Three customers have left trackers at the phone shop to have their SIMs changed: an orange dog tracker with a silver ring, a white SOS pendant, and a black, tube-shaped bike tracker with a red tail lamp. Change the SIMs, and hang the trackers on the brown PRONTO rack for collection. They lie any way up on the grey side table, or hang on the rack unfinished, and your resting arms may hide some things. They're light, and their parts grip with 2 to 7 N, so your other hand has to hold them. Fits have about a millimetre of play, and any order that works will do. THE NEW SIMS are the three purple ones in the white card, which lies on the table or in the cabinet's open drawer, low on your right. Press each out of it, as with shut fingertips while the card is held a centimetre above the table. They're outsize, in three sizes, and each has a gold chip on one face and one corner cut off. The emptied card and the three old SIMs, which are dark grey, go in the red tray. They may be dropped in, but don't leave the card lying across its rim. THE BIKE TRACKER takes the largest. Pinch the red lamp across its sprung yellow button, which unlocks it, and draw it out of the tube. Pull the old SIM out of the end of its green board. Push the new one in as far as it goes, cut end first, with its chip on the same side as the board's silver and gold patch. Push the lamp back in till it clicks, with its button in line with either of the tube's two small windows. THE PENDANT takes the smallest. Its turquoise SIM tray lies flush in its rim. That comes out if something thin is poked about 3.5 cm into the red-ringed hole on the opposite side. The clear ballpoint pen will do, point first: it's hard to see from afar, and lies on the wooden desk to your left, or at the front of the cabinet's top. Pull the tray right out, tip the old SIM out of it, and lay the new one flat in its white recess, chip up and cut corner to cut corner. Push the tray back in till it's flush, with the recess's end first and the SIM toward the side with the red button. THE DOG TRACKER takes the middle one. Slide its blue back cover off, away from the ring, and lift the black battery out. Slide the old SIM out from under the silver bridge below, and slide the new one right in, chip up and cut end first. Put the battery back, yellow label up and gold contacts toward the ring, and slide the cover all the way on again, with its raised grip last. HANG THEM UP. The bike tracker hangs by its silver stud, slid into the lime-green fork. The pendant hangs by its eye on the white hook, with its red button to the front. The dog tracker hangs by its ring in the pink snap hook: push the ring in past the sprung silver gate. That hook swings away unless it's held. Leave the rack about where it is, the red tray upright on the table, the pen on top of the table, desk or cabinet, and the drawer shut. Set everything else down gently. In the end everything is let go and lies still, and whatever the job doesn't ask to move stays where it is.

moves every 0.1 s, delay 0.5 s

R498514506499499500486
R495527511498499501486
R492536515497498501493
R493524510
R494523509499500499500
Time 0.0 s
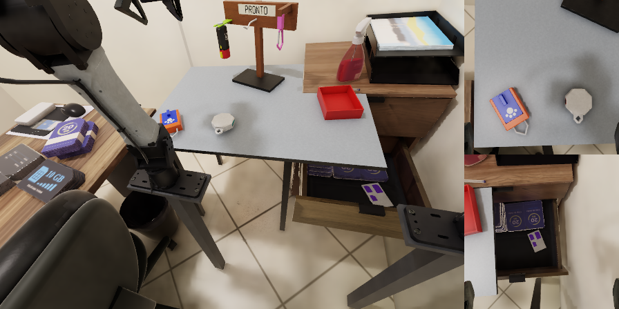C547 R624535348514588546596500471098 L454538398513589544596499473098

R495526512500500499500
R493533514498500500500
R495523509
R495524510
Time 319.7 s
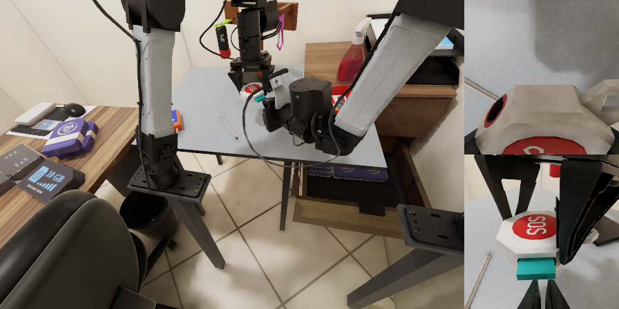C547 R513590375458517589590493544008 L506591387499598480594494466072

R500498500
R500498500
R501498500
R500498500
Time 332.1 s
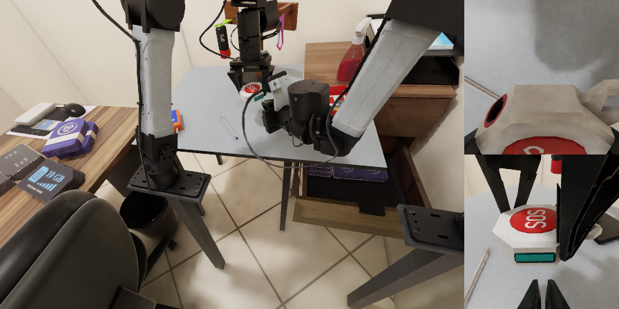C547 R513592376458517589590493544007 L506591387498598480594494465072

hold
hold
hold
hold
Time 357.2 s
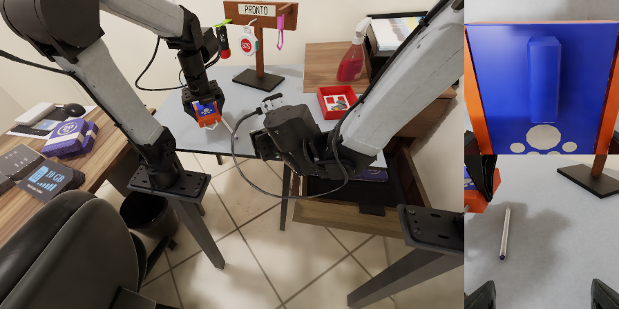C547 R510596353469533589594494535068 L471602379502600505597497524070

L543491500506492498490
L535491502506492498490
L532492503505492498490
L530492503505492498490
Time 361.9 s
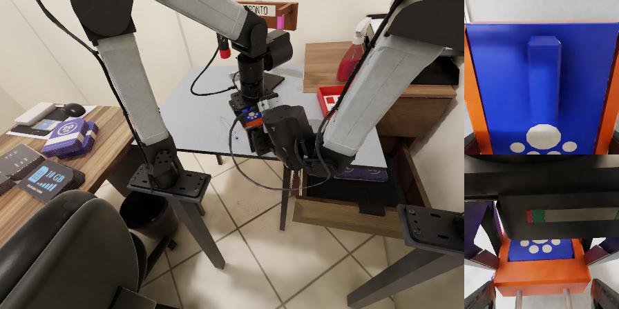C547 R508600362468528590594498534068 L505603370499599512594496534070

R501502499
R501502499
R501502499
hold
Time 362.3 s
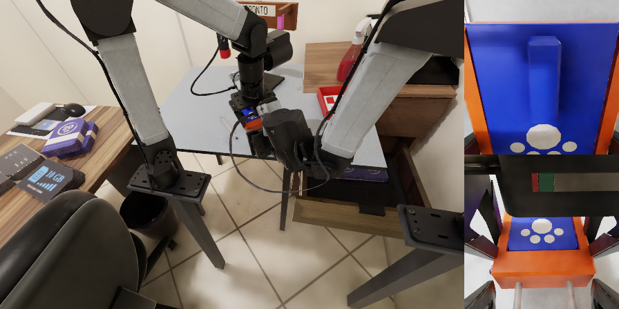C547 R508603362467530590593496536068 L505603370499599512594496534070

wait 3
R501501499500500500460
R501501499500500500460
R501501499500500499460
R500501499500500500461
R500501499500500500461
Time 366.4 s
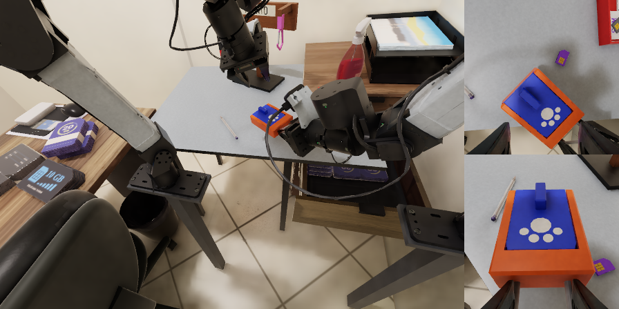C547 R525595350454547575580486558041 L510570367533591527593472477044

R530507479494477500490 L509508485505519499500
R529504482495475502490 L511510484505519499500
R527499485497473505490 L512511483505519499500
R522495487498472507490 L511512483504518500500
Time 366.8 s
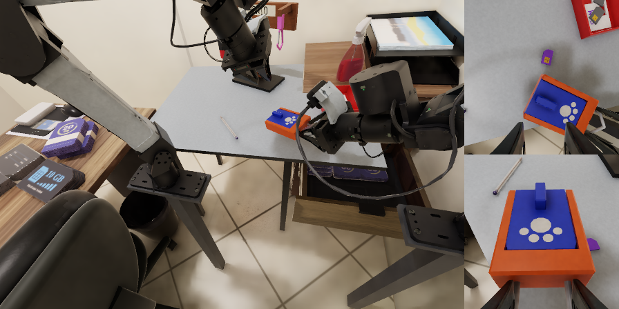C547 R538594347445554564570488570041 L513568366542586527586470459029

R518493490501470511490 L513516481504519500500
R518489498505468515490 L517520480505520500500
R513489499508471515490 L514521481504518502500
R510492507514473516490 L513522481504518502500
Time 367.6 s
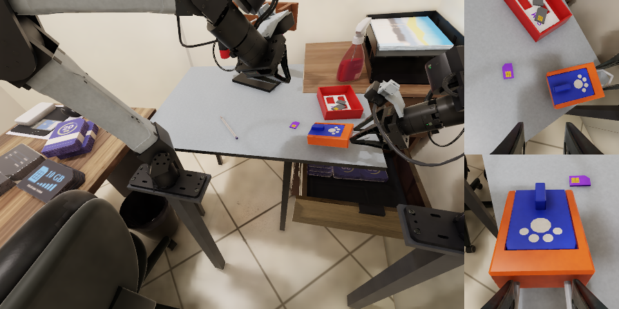C547 R565601343429561535550508586041 L523568360559577522565470430029

R496487507513495509490 L516526485507523500500
R496489504506498509490 L513526492507522499500
R497491503503500509490 L510527494508523499500
R497492503501500509490 L508527493508525499500
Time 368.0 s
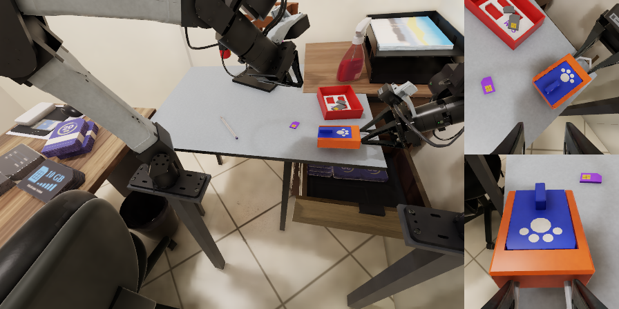C547 R571605346417552521531511594041 L530568356567572518552472419029

R497493503500500508490 L506527493508526499500
R497494502500500506490 L504526493508527498500
R498495501501501504490 L502528496508527497500
R499497500 L500529499508528496500
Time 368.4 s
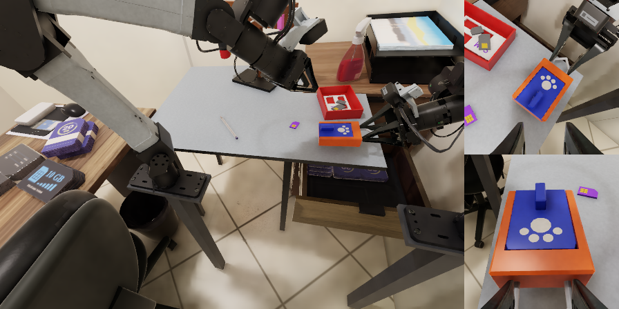C547 R571604348415548522525499597041 L538570353575565510532478408029

L503525502509528495500
L506519504510528493500
R500502499 L507525497506522495500
R500502498 L507527492503515497500
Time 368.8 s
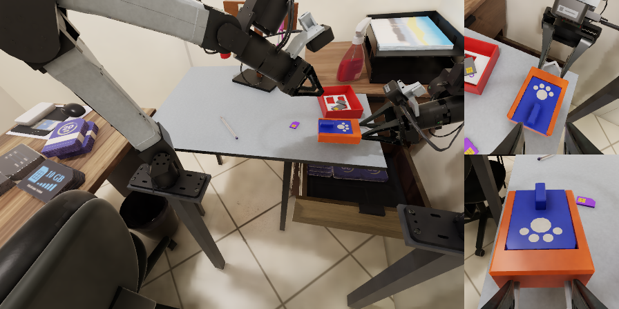C547 R571602348412543522524500597041 L542573354580560499509487401029

R500502498 L505529488500510500500
R500502498 L501533488498506503500
R500502498 L497536487497505505500
R500502498 L496534486496504505500
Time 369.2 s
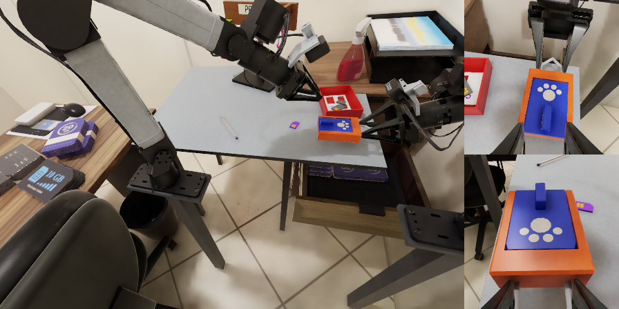C547 R570601349412541523525500597041 L544578357582555487486497401029

R500501498 L496530486496504505500
L496522489497504504500
L497516491497503503500
L499512492498503502500
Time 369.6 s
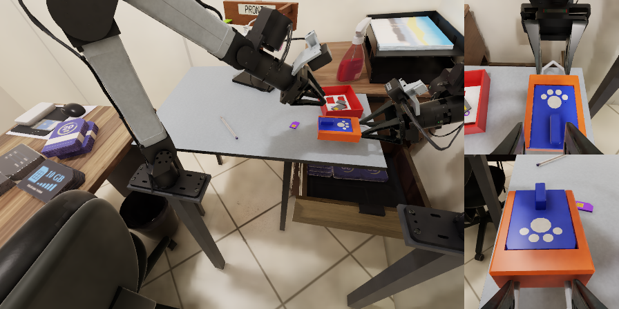C547 R570601349412541523525500597041 L547583358583552483479502402029

L500509493498503502500
L500509493498503502500
L500509493498503502500
L500509493498503502500
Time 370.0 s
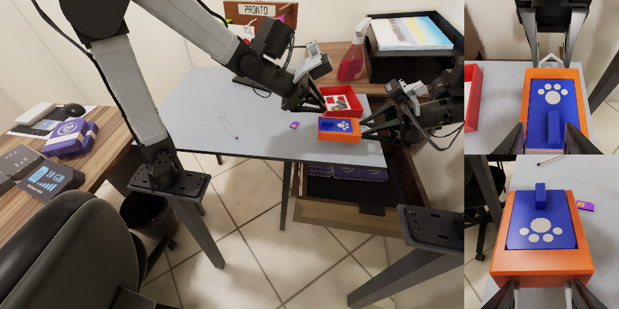C547 R570602348412541523525501597041 L548586357583553482477502403029

L500509493498503502500
L500509493498503502500
L500507494498503501500
L500504496
L500502497
hold
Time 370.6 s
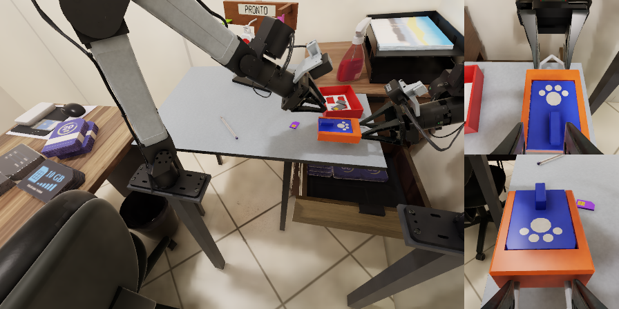C547 R570602348412541523525501597041 L548586357583553482477502403029

hold
hold
hold
hold
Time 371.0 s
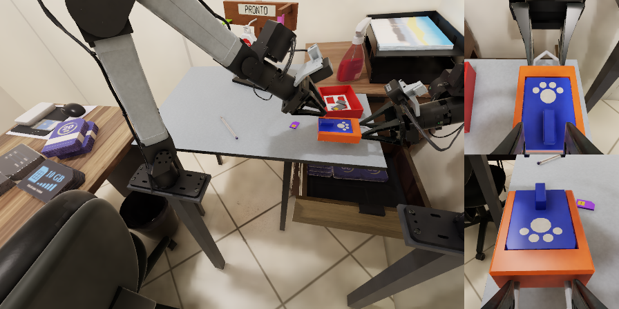C547 R571602348412541523525501597041 L548588356582554479475500403029

L501503499
L502505498501500499500
L502508497
L500512496501499501500
L497514496
L495514498500498503500
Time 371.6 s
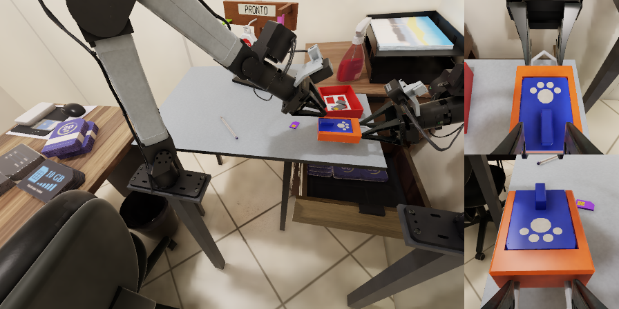C547 R571602348412541523525501597041 L548588355582553478474500403029

L494512501500497503500
L495510501500497503500
L495509501499497503500
L495509501499497503500
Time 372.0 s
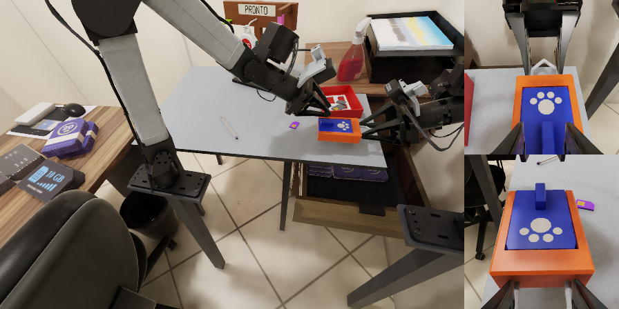C547 R571602348412541523525501597041 L551588354583551478472503404029

L495509501499497503500
L495507501499498503500
L497504501
L498502501
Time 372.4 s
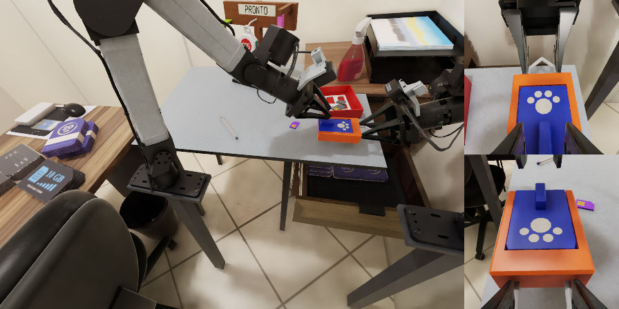C547 R571602348412541523525501597041 L551589354583551478473504404029

L498502500
L499502500
hold
hold
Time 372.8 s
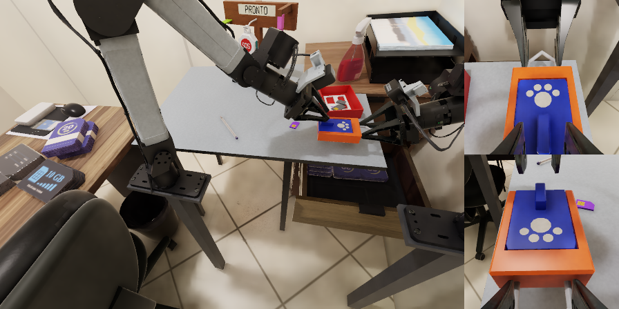C547 R571602348412541523525501597041 L550591354583552479474503403029

hold
hold
L502504500
L504508500
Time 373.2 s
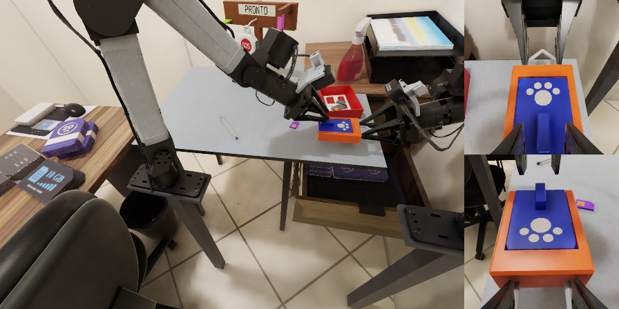C547 R571602348412541523525501597041 L549591354582553479474502403029

L506509500
L505505499
L505503498
L506502498
L506505498501500498500
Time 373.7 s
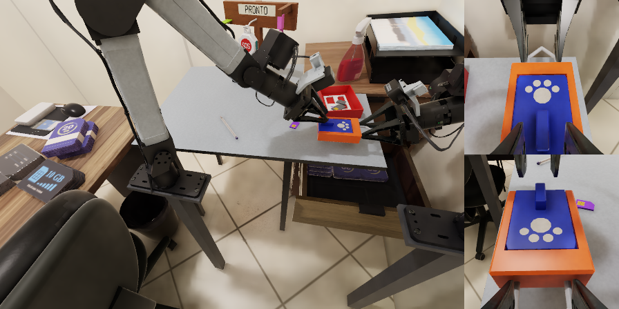C547 R571602348412541523525501597041 L549592354582554479474502403029

L506506498
L504504498
L502502498
L502499498
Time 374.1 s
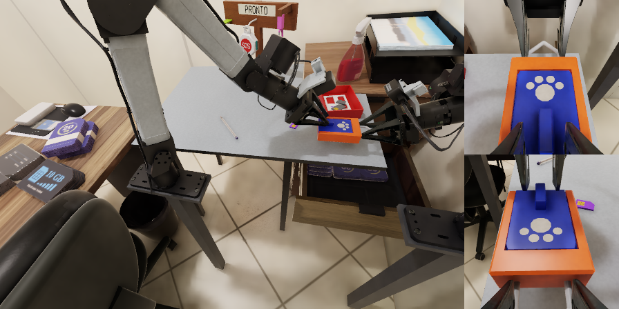C547 R571602348412541523525501597041 L550595354582554479475501403029

L502499498
L502499498
L502499498
hold
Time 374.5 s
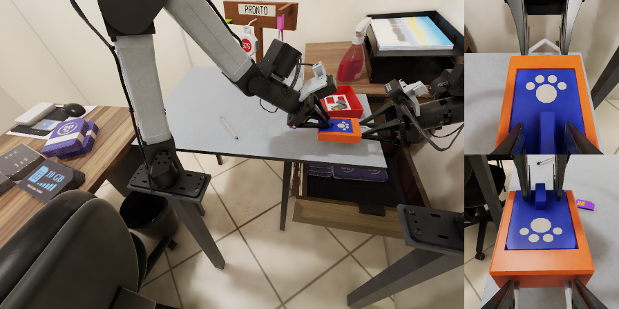C547 R571602348412541523525501597041 L552597354582553480475502403029

hold
hold
hold
L500500500500500500492
L500500500500500500492
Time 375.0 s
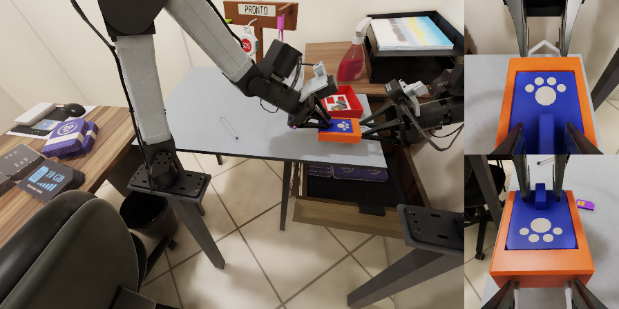C547 R571602348412541523525501597041 L552597354582553480475502403029

L500500500500500500485
L500500500500500500487
L500500500500500500490
L500500501500499500492
L500500501500499500493
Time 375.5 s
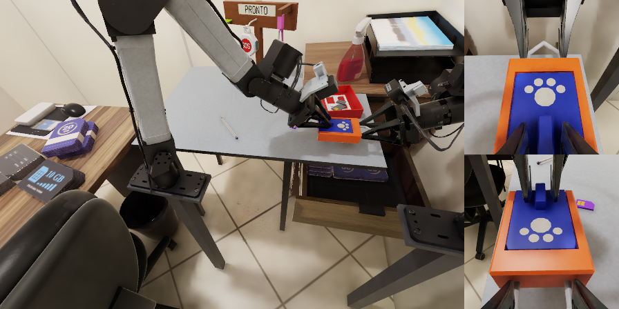C547 R571602348412541523525501597041 L552597354583553480475502403023

L500500501500499500495
L500500501500500500495
hold
hold
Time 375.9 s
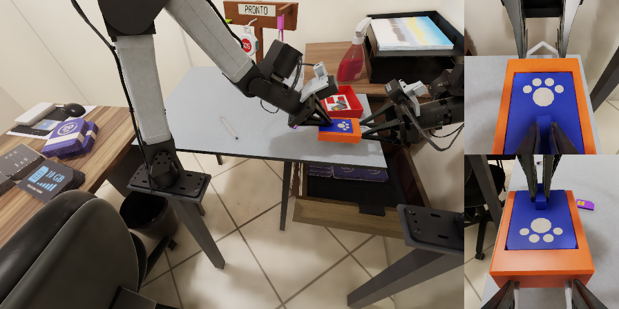C547 R571602348412541523525500597041 L552597353583553480475502403009

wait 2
L489495508501500499508
L478490515501499498500
L470490514
L467491514
L472491512503500497500
L473492511503501497500
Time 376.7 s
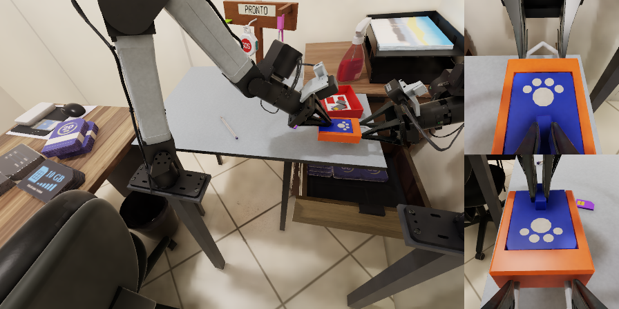C547 R571602348412541523525500597041 L552597353583553480475502403009

L474492511503501497500
L476491510503501497500
L481491508503501497500
L484492507503501497500
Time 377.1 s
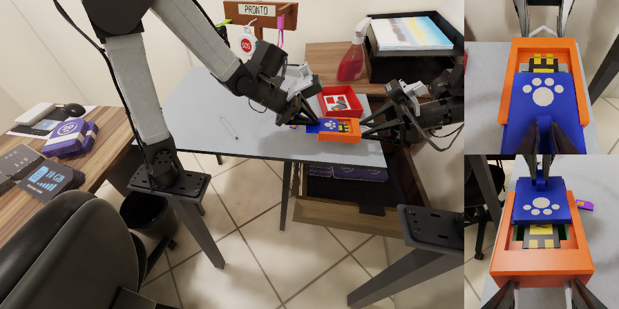C547 R571602348412541523525500597041 L544597356582553479476500403010

L487492506503501497500
L489492504502501497500
L490491501502502497500
L491491500501502497500
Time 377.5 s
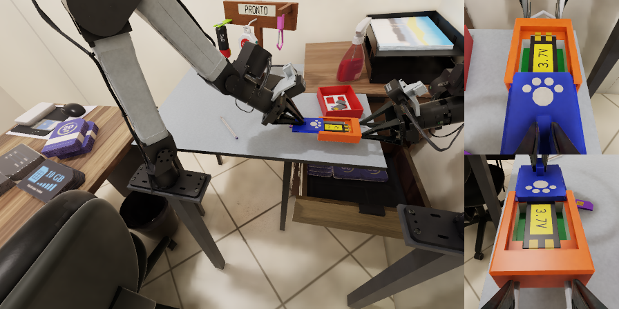C547 R571602348412541523525500597041 L535597358582553479476500403010

L495492498501503497500
L499494497501503497500
L500494496501503498500
L500494496500503498500
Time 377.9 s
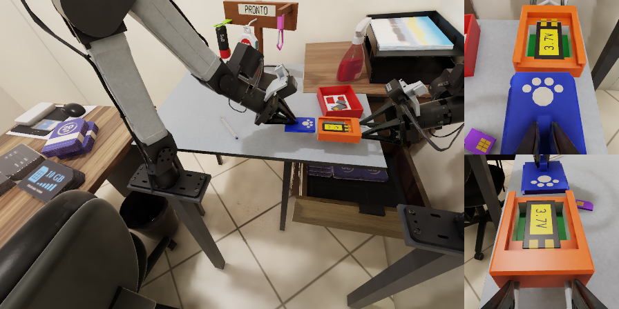C547 R571602348412541523525500597041 L531598360582554482478501403010

L500494497500502498500
L500494497501502497500
L500494497501502497500
L500494497501502497500
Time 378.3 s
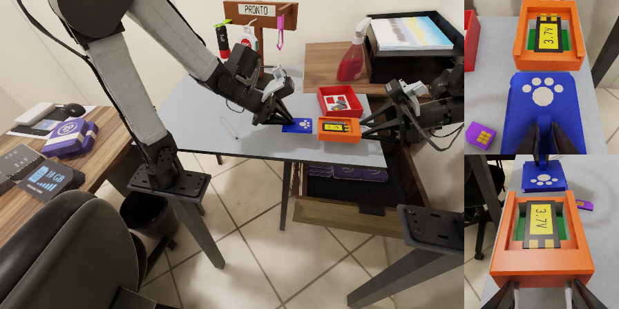C547 R571602348412541523525500597041 L530599360582554482478501403010

L501493498501502497500
L501493498501502497500
L501494499
L501496499
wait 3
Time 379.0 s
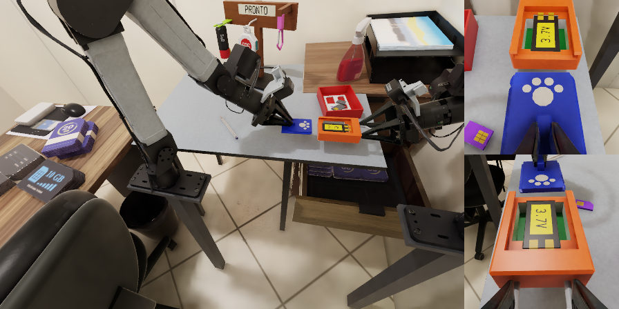C547 R571602348412541523525500597041 L530598360582554481477501403010

hold
L494501514500500500490
L487502528
L484502540501499500492
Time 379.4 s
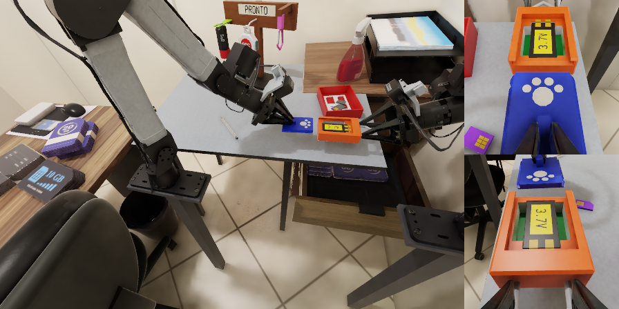C547 R571602348412541523525500597041 L530597359583553480475502403010

L491499535
L489500532502501498492
L483503532
L479505537
L485503528502502498492
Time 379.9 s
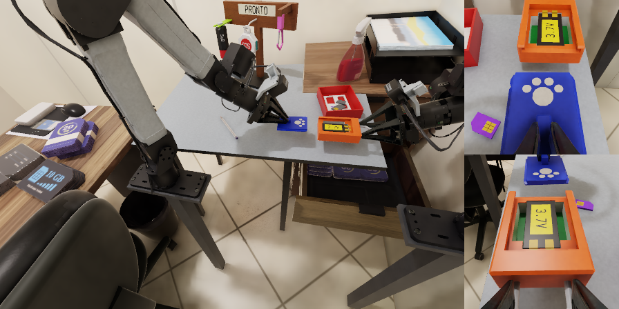C547 R571602348412541523525500597041 L526598364582554481477500403009

L486502528503503498492
L482503531502502498492
L478505538
L484504530503501498492
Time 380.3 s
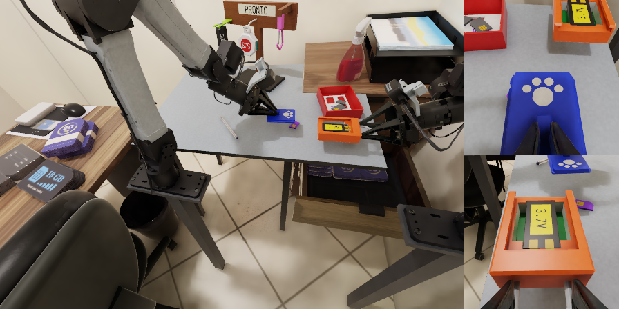C547 R571602348412541523525500597041 L520599374582554482480499402009

L488512525503502498492
L490518521502502498492
L491520517
L493519507499501500492
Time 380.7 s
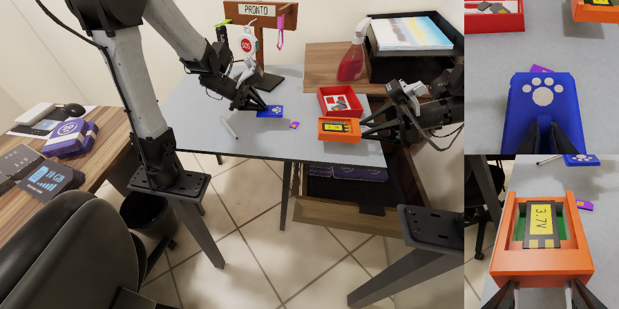C547 R571602348412541523525500597041 L513600383582554482480498402009

L497517501
L498518498
L497519496496500500492
L495519492494500501492
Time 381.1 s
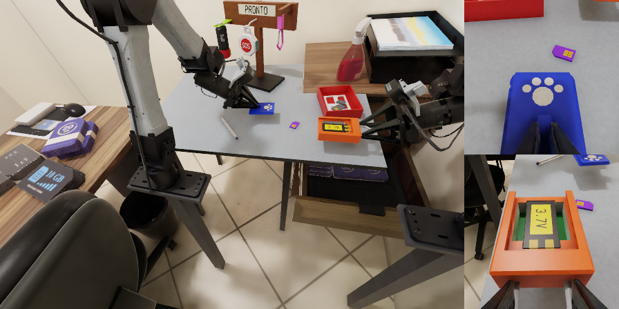C547 R571602348412541523525500597041 L508604391583554484480501402009

L496517493494500501492
L497515495495499500492
L497515496496499500492
L497511496496499500492
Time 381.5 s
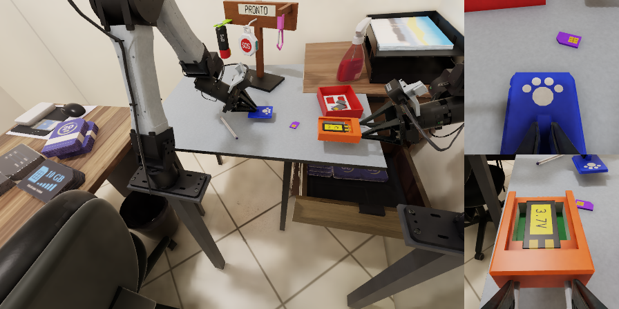C547 R571602348412541523525500597041 L508608392583554484479504402009

L497506497496499500492
L497504498496499500492
L497504498496499500492
L497504498496499500492
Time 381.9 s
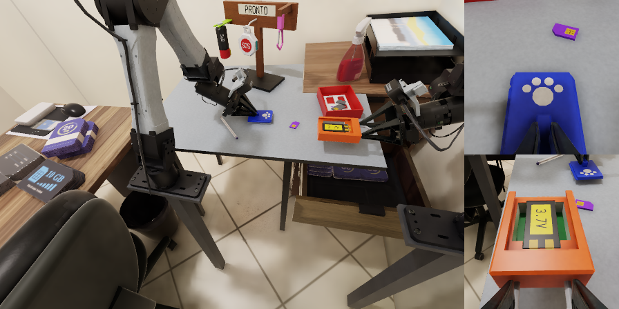C547 R571602348412541523525500597041 L507612391582554483478503402009

L497504498496499500492
L497505498496499500492
L498505498497499500492
L499504498
L499503497
L499502498
L499502499
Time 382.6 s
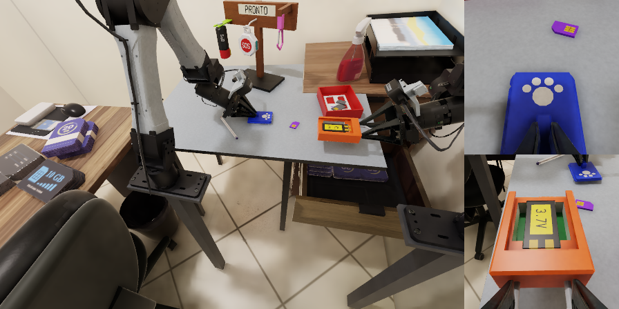C547 R571602348412541523525500597041 L507612391583554483478503402009

hold
hold
hold
hold
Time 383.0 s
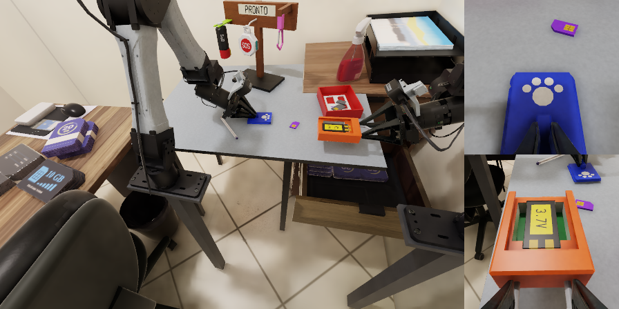C547 R571602348412541523525500597041 L507613390583553482479501402009

L500500500499500500520
L500500500499500500520
L500500501500500500514
hold
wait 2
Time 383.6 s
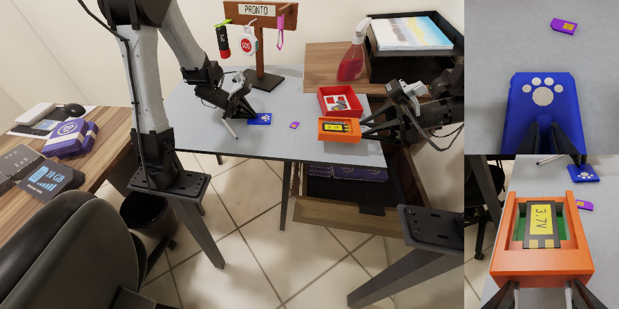C547 R571602348412541523525500597041 L507613390583553482479500402012

L496480508503500499500
L492461516506500499500
L498456506508502501500
L506458494510504503500
L507475488507504504500
L517484484507503506500
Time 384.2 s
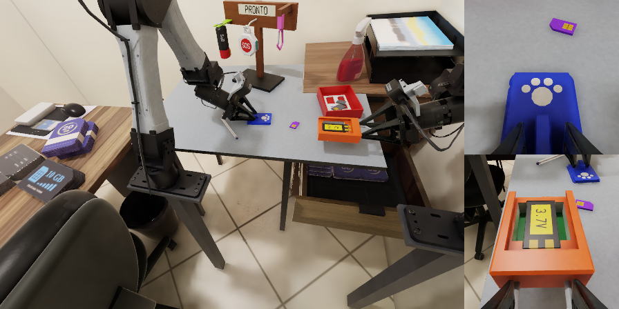C547 R571602348412541523525500597041 L506613389582553480479496402028

L525487479506501507500
L532483475506500508500
L523486483504498507500
L529480483504497507507
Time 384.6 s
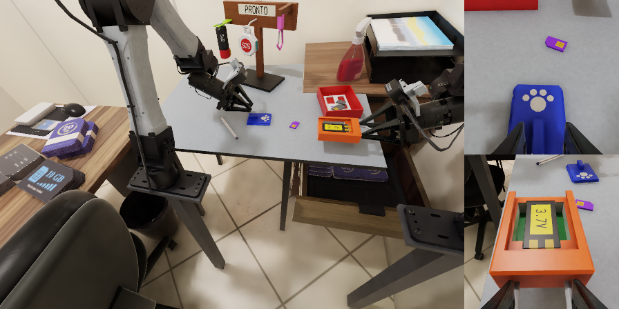C547 R571602348412541523525500597041 L505602389582554481479497402028

L540473481506496507507
L543470476507497508500
L538471479506495508500
L533474484505494508500
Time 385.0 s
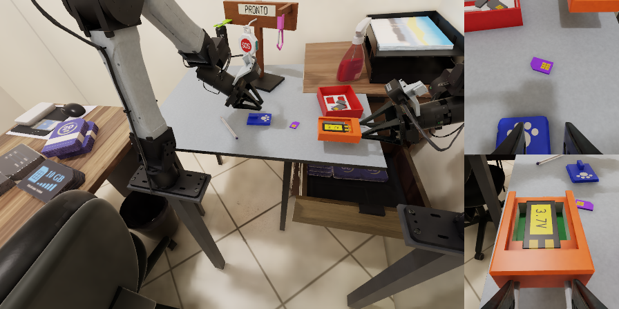C547 R571602348412541523525500597041 L513598382578559481475502403028

L525479489504494506500
L527480488505494506500
L530481485506495506500
L536480480506496507500
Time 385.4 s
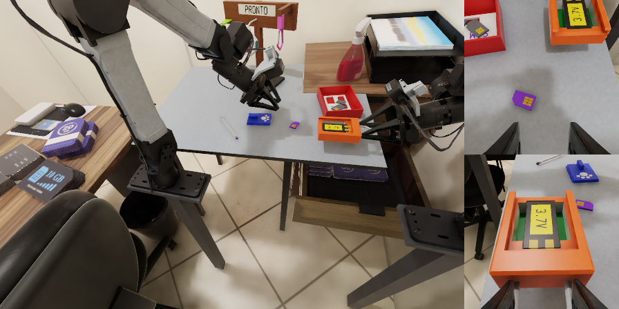C547 R571602348412541523525500597041 L526591372572566481472503404034

L528484487505496506500
L528487488505495506500
L529487485505496507500
L534484481506497506500
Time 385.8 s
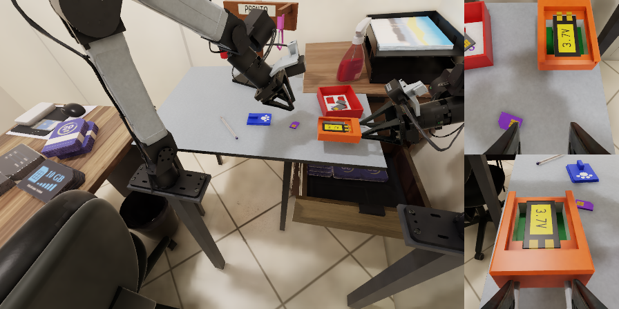C547 R571602348412541523525500597041 L533589366567572482473500404034

L529485487506497503500
L519499496506496502500
L511511501505496502500
L509515501504497501500
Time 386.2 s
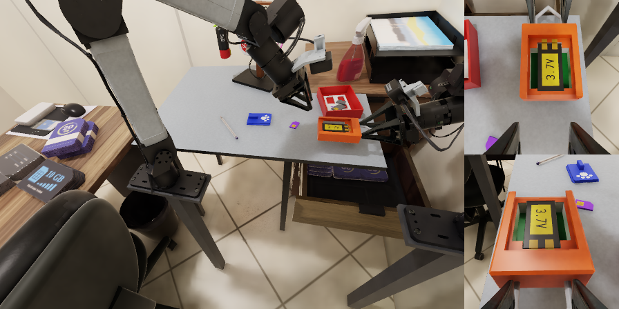C547 R571602348412541523525500597041 L541585358561578483473500404034

L508515499504498501500
L504516497503499501500
L503515497503499501500
L502513497502499502500
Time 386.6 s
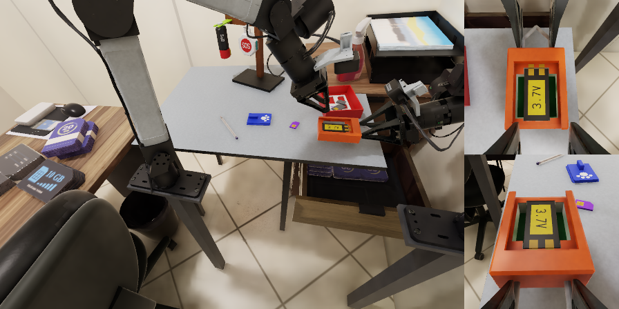C547 R571602348412541523525500597041 L548584353557581484473500404034

L502511497503499502500
L503511496
L502507499503500500500
L500505501
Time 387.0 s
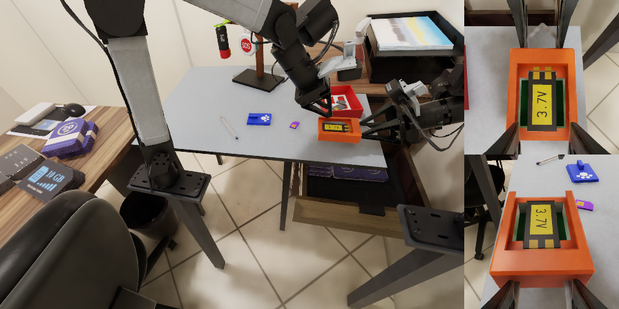C547 R571602348412541523525500597041 L551588354557581486475501403034

L500503502
L501502501
L501502500
L501502500
